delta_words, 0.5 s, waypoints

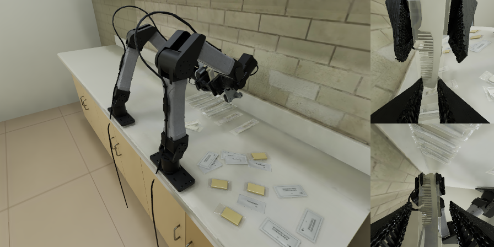R 131 362 881, -35 36 86, -73 47 -50, 74. L 144 408 909, 62 19 -76, -73 48 -48, 27. Camera 562, 0 56 83, 100 0 0

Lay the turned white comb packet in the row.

R up 2 cw 1 tipright 1 open 1 L right 0 tipaway 0 close 6
